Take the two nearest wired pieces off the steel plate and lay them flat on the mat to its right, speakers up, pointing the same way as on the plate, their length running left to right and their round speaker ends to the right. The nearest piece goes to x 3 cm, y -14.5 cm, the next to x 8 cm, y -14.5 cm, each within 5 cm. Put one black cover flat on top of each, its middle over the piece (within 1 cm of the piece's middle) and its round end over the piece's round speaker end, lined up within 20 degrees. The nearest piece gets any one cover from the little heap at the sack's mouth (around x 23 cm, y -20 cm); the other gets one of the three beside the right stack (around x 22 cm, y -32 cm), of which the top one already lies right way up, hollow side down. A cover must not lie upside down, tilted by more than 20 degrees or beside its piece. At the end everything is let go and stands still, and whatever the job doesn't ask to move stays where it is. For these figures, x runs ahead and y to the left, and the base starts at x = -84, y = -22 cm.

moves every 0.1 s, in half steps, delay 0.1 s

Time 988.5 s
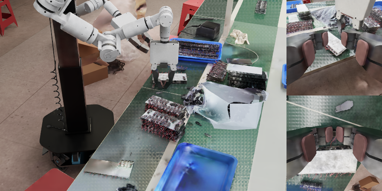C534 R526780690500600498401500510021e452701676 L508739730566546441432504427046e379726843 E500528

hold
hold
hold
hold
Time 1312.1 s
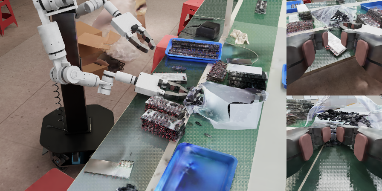C534 R557777664596520480479503402020e394726634 L508739730567546441432504426046e379726843 E500528

hold
hold
hold
hold
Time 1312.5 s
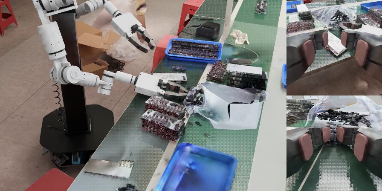C534 R557777664596520480479503402020e394726634 L508739730567546441432504426046e379726843 E500528

hold
hold
hold
hold
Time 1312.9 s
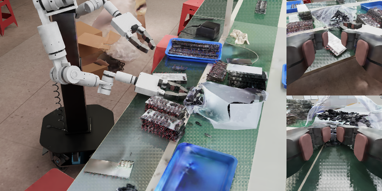C534 R557777664596520480479503402020e394726634 L508739730567546441432504426045e379726843 E500528

hold
hold
hold
hold
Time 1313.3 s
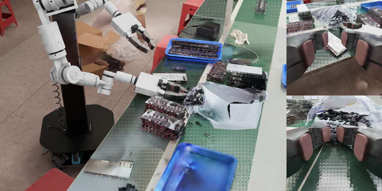C534 R557777664596520480479503402020e394726634 L508739730567546441432504426046e379726843 E500528

hold
hold
hold
hold
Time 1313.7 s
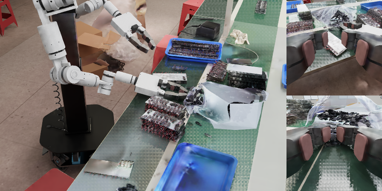C534 R557777664596520480479503402020e394726634 L508739730567546441432504426047e379726843 E500528

hold
hold
hold
hold
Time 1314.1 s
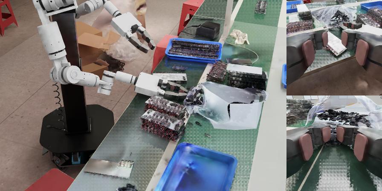C534 R557777664596520480479503402020e394726634 L508739730567546441432504426047e379726843 E500528

hold
hold
hold
hold
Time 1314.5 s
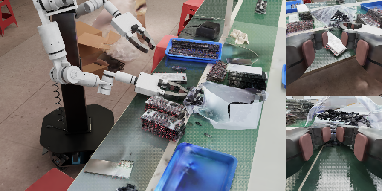C534 R557777664596520480479503402020e394726634 L508739730567546441432504426047e379726843 E500528

hold
hold
hold
hold
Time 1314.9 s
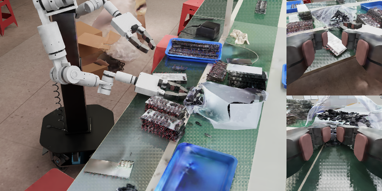C534 R557777664596520480479503402020e394726634 L508739730567546441432504426048e379726843 E500528

hold
hold
hold
hold
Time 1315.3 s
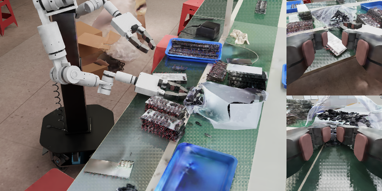C534 R557777664596520480479503402020e394726634 L508739730567546441432504426048e379726843 E500528

hold
hold
hold
hold
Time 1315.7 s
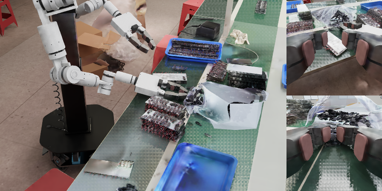C534 R557777664596520480479503402020e394726634 L508739730567546441432504426048e379726843 E500528

hold
hold
hold
hold
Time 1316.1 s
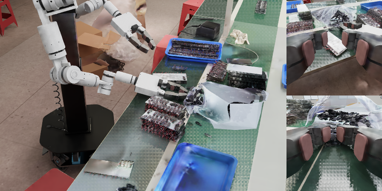C534 R557777664596520480479503402020e394726634 L508739730567546441432504426048e379726843 E500528

hold
hold
hold
hold
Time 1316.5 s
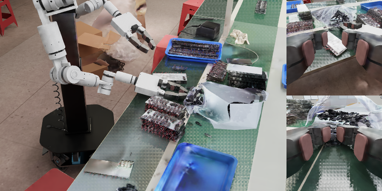C534 R557777664596520480479503402020e394726634 L508739730567546441432504426047e379726843 E500528

hold
hold
hold
hold
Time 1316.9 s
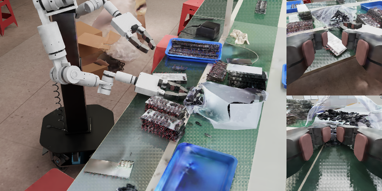C534 R557777664596520480479503402020e394726634 L508739730567546441432504426047e379726843 E500528

hold
hold
hold
hold
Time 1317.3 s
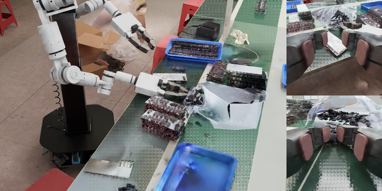C534 R557777664596520480479503402020e394726634 L508739730567546441432504426047e379726843 E500528

hold
hold
hold
hold
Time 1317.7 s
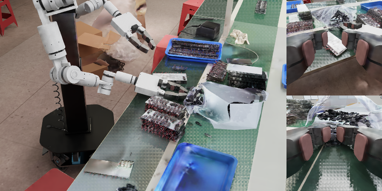C534 R557777664596520480479503402020e394726634 L508739730567546441432504426046e379726843 E500528

hold
hold
hold
hold
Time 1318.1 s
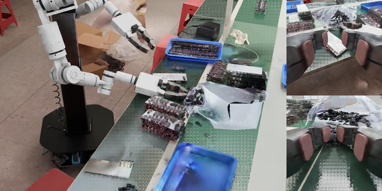C534 R557777664596520480479503402020e394726634 L508739730567546441432504426046e379726843 E500528

hold
hold
hold
hold
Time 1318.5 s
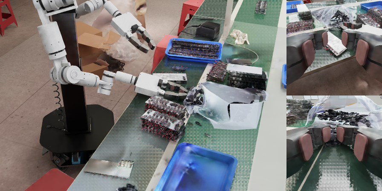C534 R557777664596520480479503402020e394726634 L508739730567546441432504426046e379726843 E500528

hold
hold
hold
hold
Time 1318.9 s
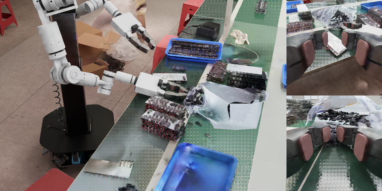C534 R557777664596520480479503402020e394726634 L508739730567546441432504426045e379726843 E500528

hold
hold
hold
hold
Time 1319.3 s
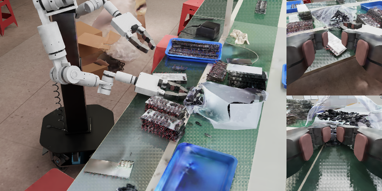C534 R557777664596520480479503402020e394726634 L508739730567546441432504426045e379726843 E500528

hold
hold
hold
hold
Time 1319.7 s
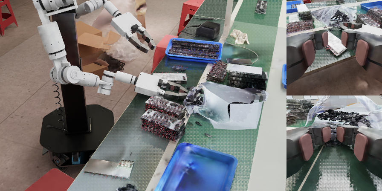C534 R557777664596520480479503402020e394726634 L508739730567546441432504426045e379726843 E500528

hold
hold
hold
hold
